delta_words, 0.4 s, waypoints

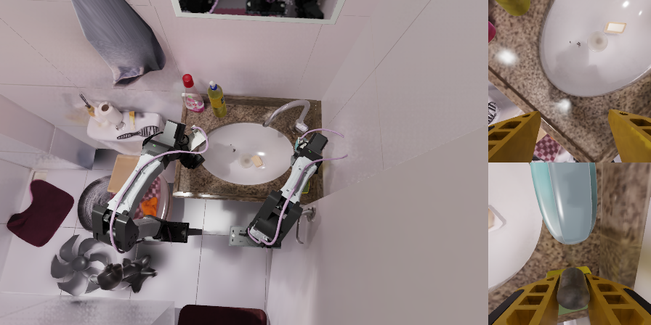R 242 1015 254, 18 98 11, 98 -16 -11, 24. L -191 956 302, 31 91 27, 66 0 -75, 69. Camera 1248, 0 97 26, 100 0 0

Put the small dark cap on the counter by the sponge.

R right 5 down 51 tipnear 2 ccw 2 tipleft 1 close 24 L right 0 tipaway 0 open 1
